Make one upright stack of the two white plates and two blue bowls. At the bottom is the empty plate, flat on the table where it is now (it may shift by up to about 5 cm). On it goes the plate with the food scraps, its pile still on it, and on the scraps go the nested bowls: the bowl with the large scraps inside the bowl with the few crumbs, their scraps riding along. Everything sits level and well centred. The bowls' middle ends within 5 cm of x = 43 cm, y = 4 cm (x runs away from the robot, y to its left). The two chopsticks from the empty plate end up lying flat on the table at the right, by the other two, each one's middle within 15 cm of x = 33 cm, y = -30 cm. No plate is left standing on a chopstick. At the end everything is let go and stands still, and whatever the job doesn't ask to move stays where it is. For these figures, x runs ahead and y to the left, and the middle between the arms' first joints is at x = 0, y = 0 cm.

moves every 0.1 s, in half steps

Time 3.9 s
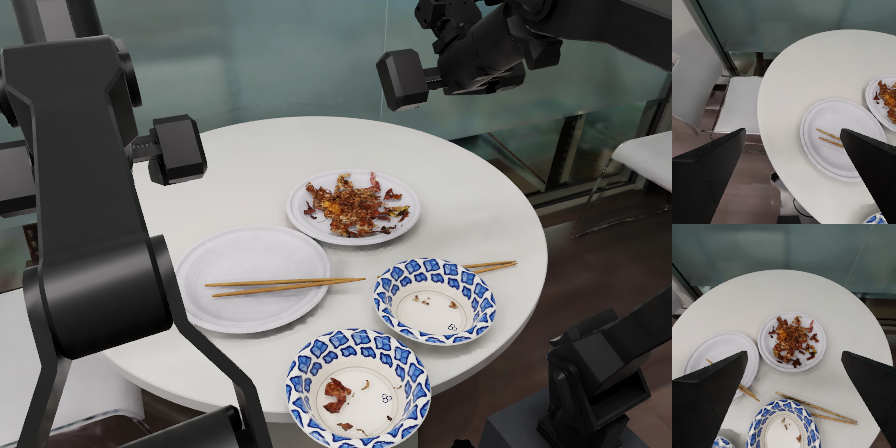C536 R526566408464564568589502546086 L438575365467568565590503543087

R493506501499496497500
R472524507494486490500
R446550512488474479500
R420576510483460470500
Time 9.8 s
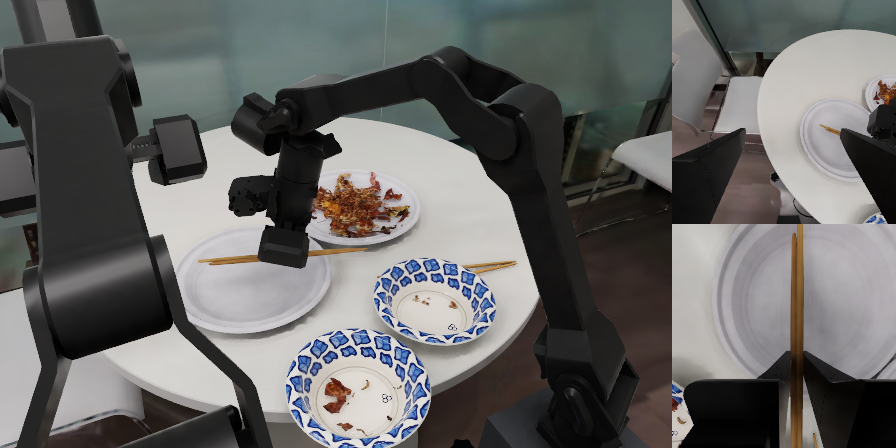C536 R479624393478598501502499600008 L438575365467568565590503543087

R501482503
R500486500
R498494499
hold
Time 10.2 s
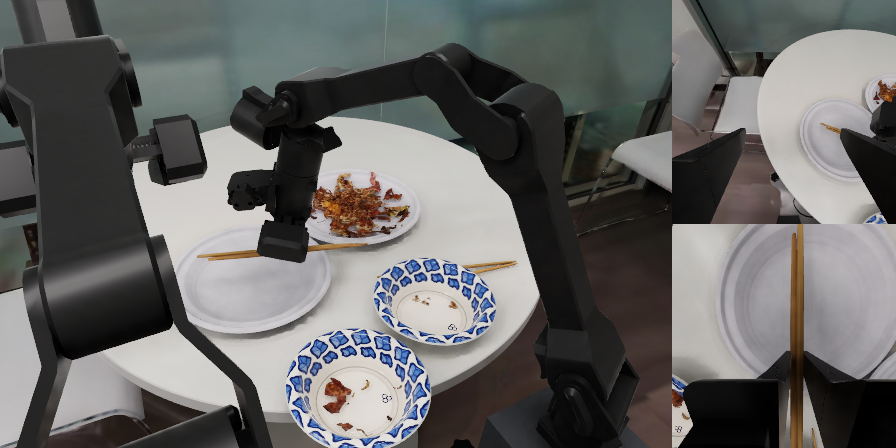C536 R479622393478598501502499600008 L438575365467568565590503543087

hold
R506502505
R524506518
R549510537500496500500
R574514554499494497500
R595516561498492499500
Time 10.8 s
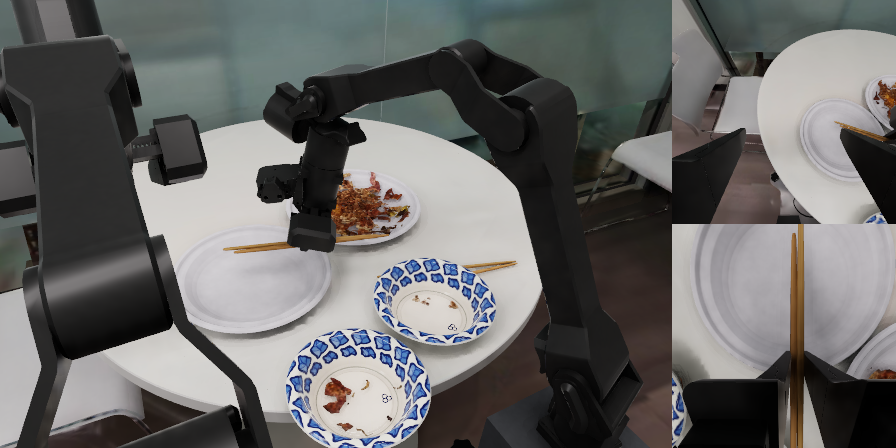C536 R490624402478598500499500600008 L438575365467568565590503543087

R614520564498492499500
R629522560497490501500
R637522553499490502500
R642522542500492504500
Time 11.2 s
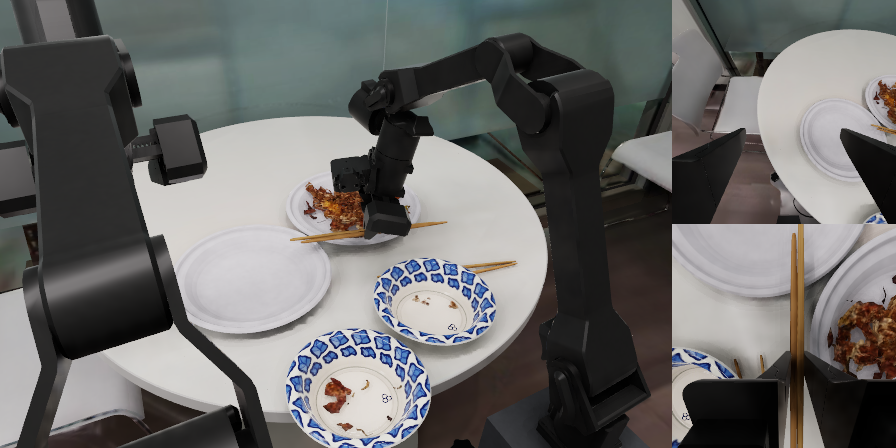C536 R516628413477597497494501600008 L438575365467568565590503543087

R639520529499492506500
R632518517501492507500
R621516507501492507500
R605514499501494507500
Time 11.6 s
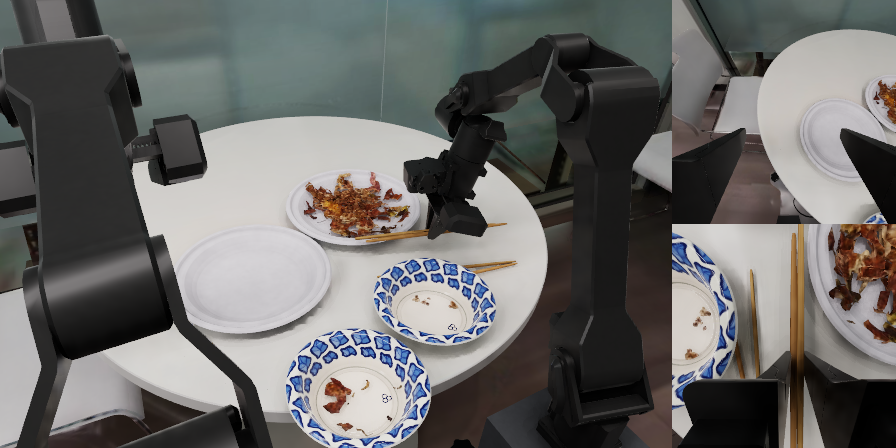C536 R541631416471596496489500599008 L438575365467568565590503543087

R584510496504494506500
R562510492504496506500
R536504495
R512502497
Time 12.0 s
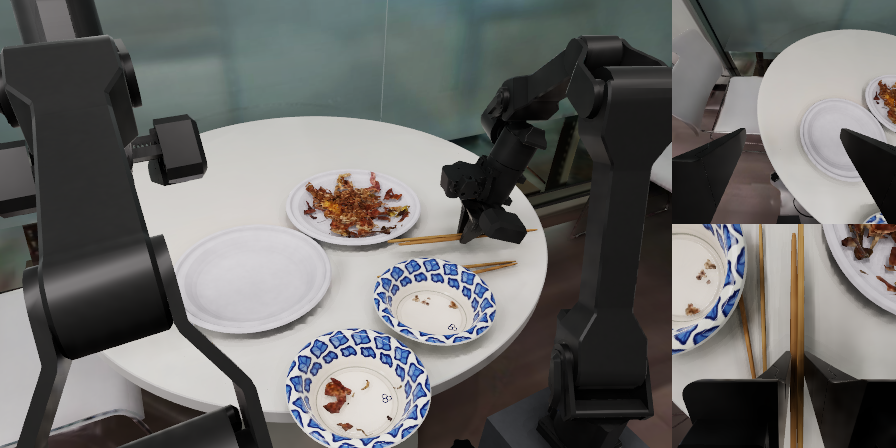C536 R552632416467595497487498599008 L438575365467568565590503543087

hold
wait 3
R500512500
R500524500
R500524500
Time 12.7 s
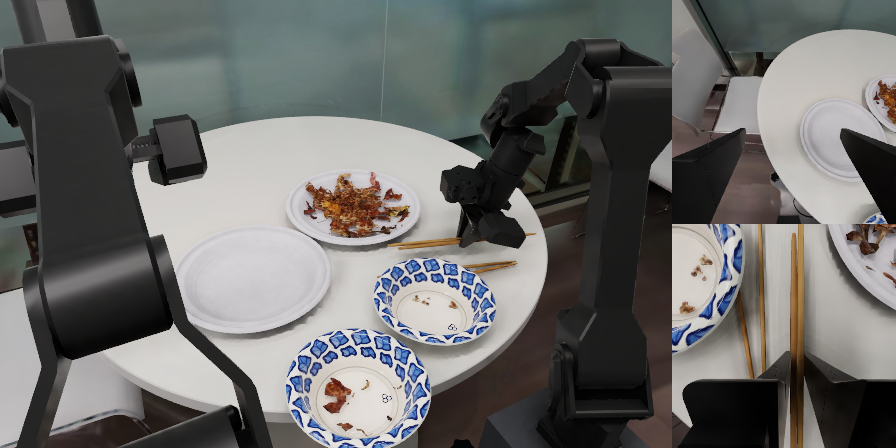C536 R552635415467594497486498599008 L438575365467568565590503543087

R501524503
R502528501
R500526500
R500512500
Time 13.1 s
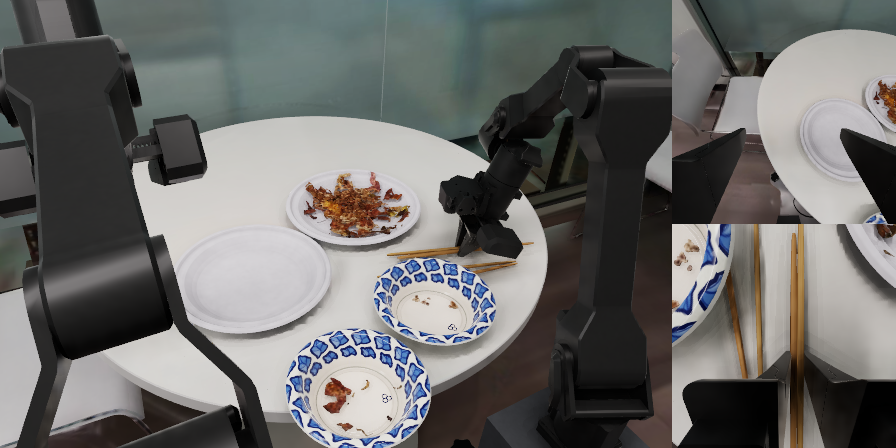C536 R552640415467594497487498599008 L438575365467568565590503543087

hold
R500500500500500500514
R500500500500500500505
R500494500500500500509
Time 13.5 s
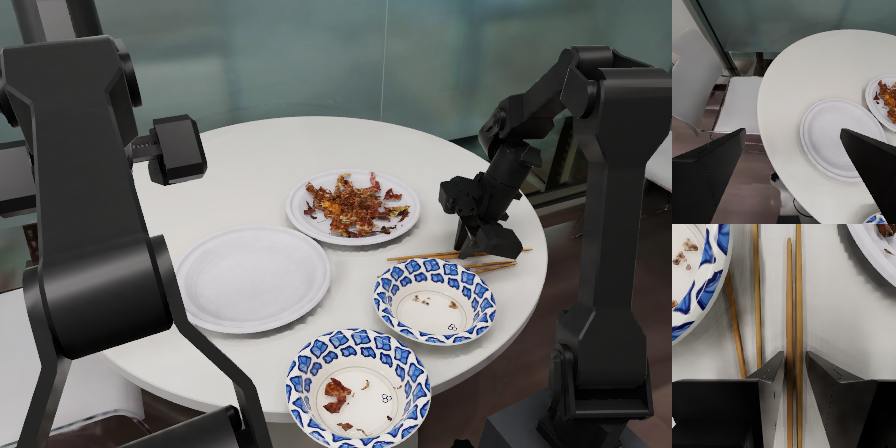C536 R552640416467594497487498599018 L438575365467568565590503543087

R500490500
R500482500500500500509
R500474500
R500468500
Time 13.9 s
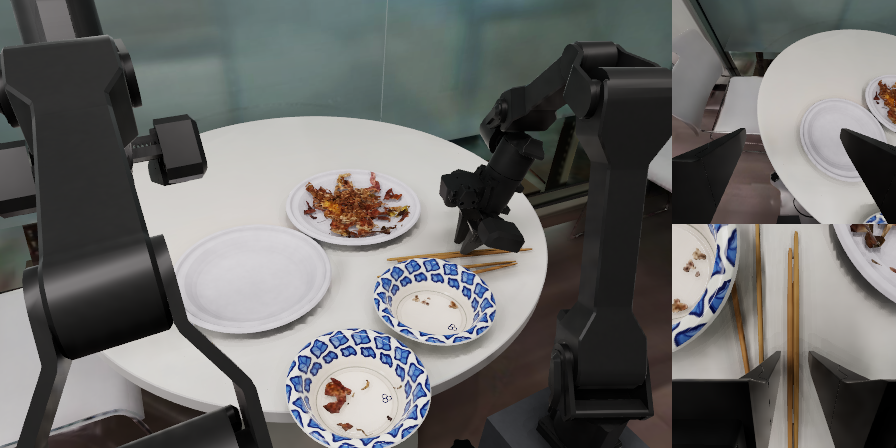C536 R552636416467594497487498599025 L438575365467568565590503543087

R500468500
R500472500
R500472500
R500470500
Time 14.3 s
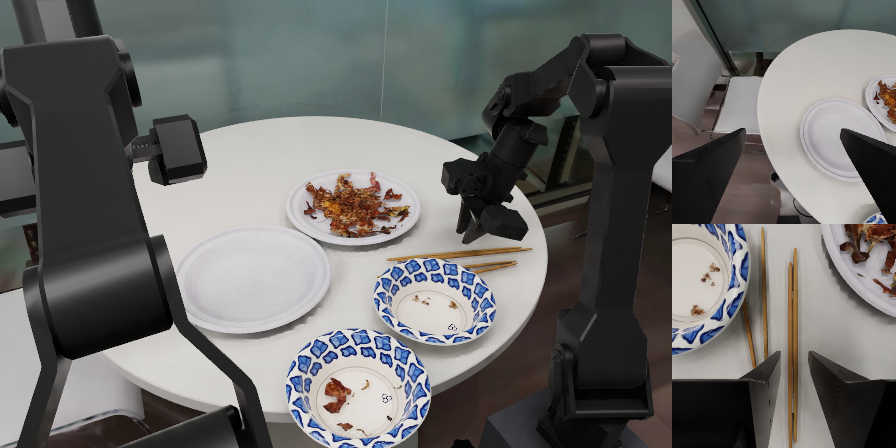C536 R552630415467594497487498599025 L438575365467568565590503543087

R500468500
R500470500
R500470500
R500470500
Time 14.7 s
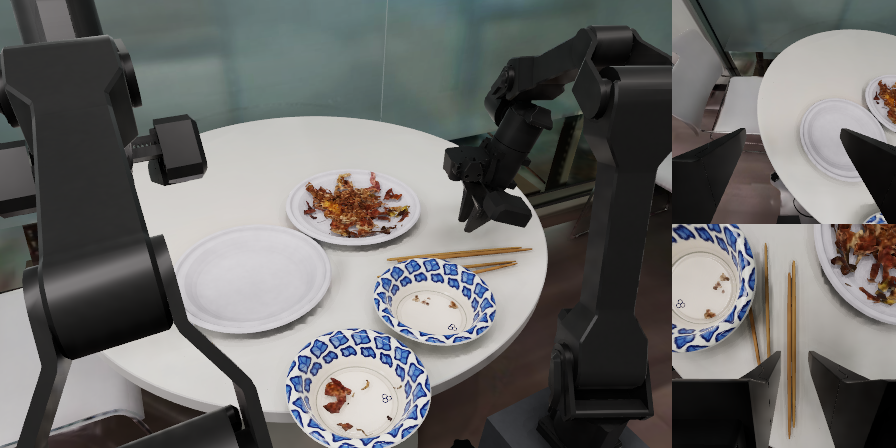C536 R552624415467594497487498599025 L438575365467568565590503543087

R500470500
R500478500
R500478500
R500474500
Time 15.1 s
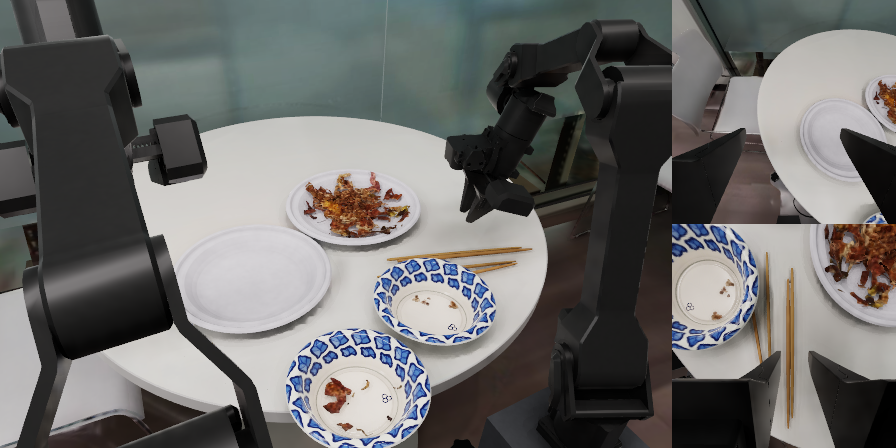C536 R552619416467594497487498599025 L438575365467568565590503543087

R500470500
R500470500
R499468497
R498468499
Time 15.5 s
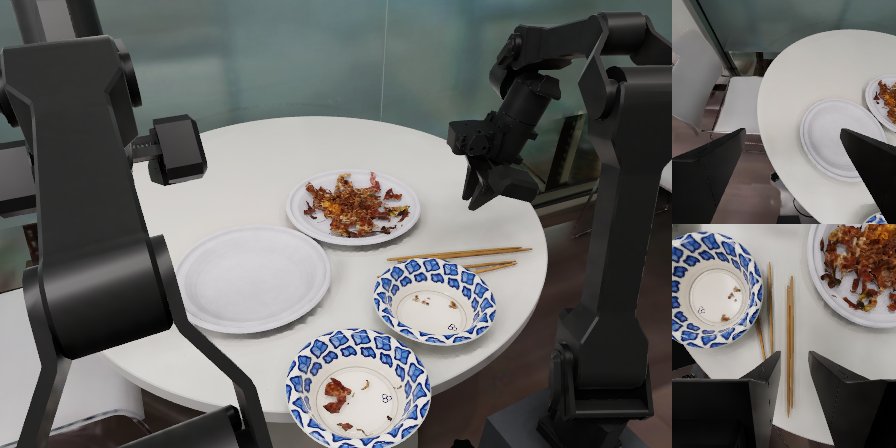C536 R552613415467594497486498599025 L438575365467568565590503543087

R500474500
R500474500
R500472500
R500476500
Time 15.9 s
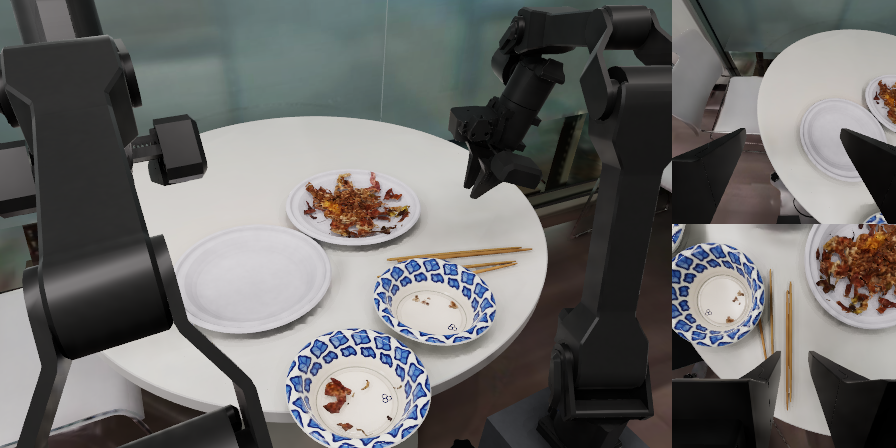C536 R552608415467594497486498599025 L438575365467568565590503543087

R500488500
hold
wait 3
L504502500
L517506497503500495500
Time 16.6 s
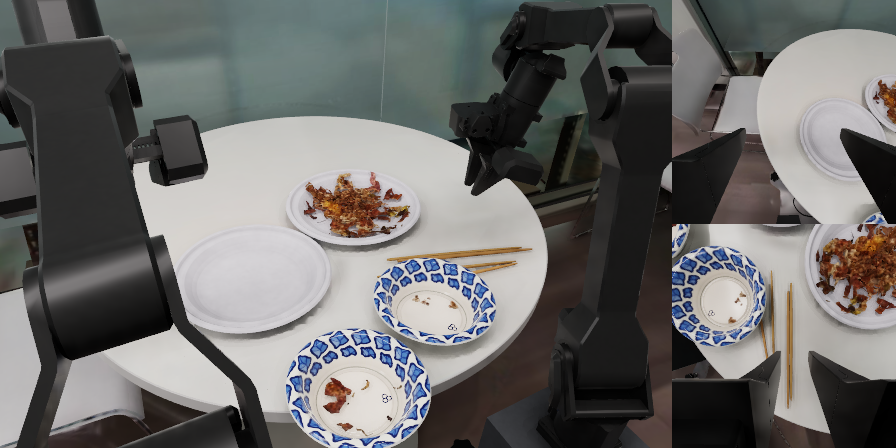C536 R552607415467594497486498599025 L438575365467568565590502543087

L535512492504500487500
L552516485507498481500
L568522479509498476500
L577532475510498469500
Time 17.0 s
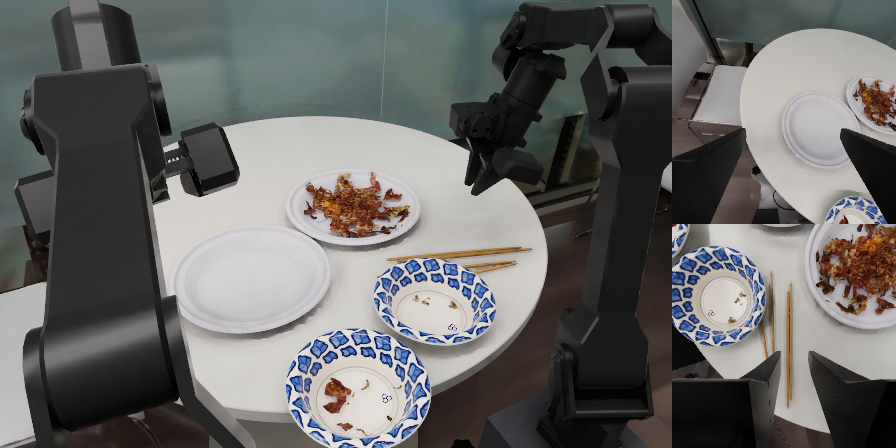C536 R552607415467594497486498599025 L449579362475569568589488544087

L585538467510496465500
L590546461507496461500
L591552455507496459500
L588558451503496457500
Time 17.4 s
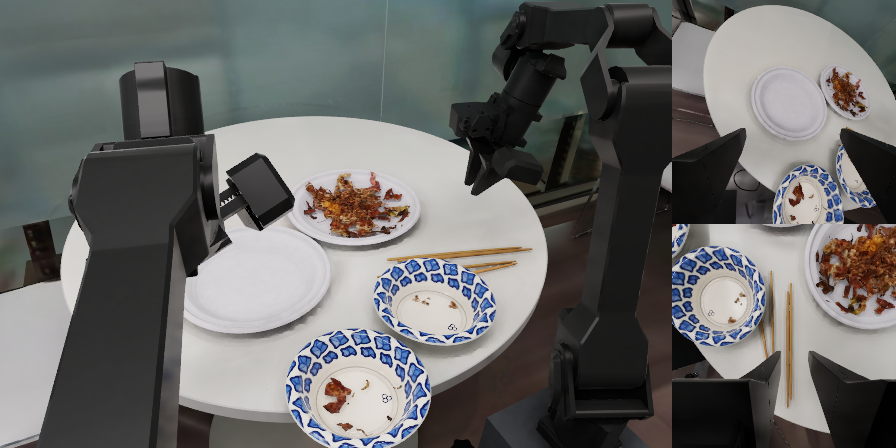C536 R552607415467594497486498599025 L467588353491570571581463546087

L585562448502496454500
L580566445499496455500
L574570443495496455500
L567572444492496456500
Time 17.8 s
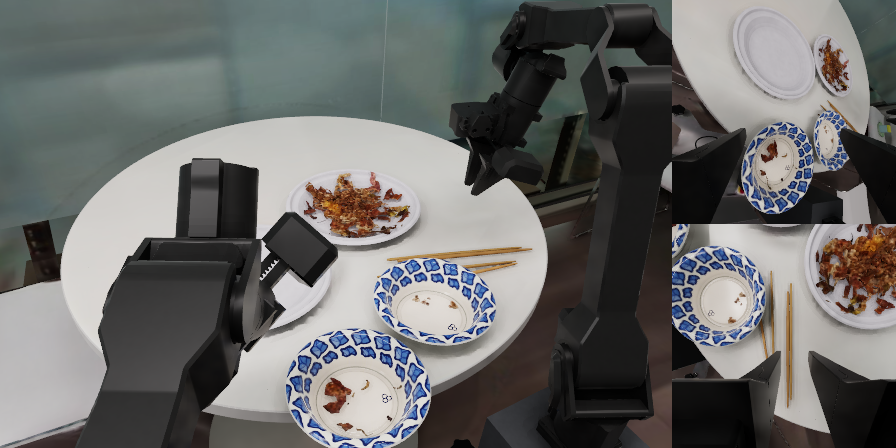C536 R552607415467594497486498599025 L483601342510571570564442550087

L559572446491496458500
L553570450490496462500
L546568456488496465500
L539560461488496470500
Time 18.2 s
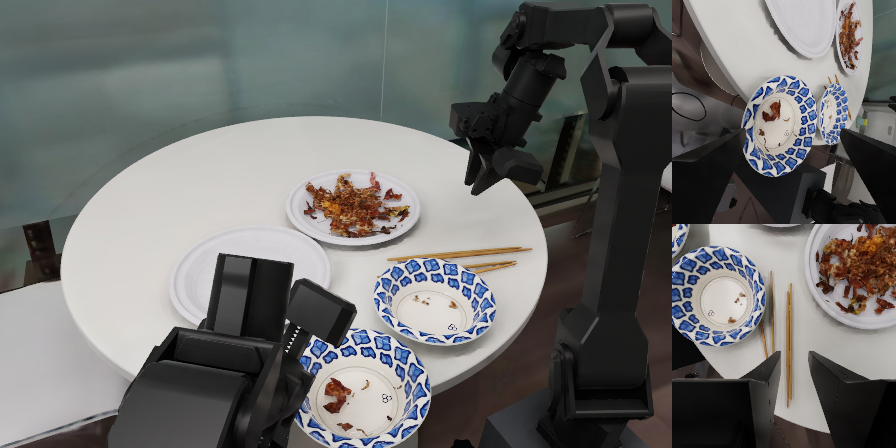C536 R552607415467594497486498599025 L493615332525572565545432557087

L532554466488496474500
L524542474490498480500
L518532482492498485500
L511518490495498491500
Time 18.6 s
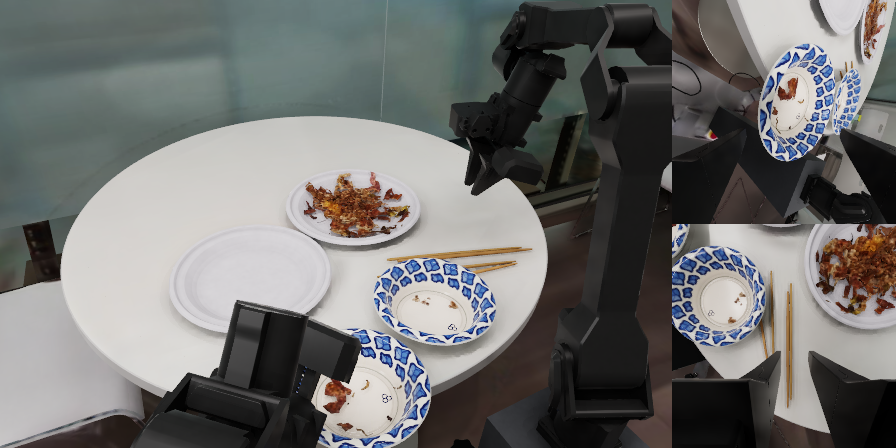C536 R552607415467594497486498599025 L498622327533572561535431563087

L504506495
hold
hold
hold
